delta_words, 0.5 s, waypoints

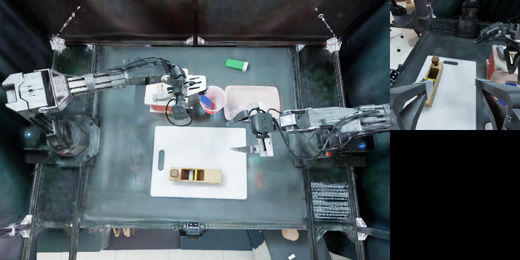R 105 721 151, -84 54 -8, -12 -3 99, 61. L 4 819 323, 41 91 3, 91 -41 0, 46. Camera 974, -1 97 23, 100 1 0

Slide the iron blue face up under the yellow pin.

R right 0 tipaway 0 L right 9 down 19 tipaway 0 close 1
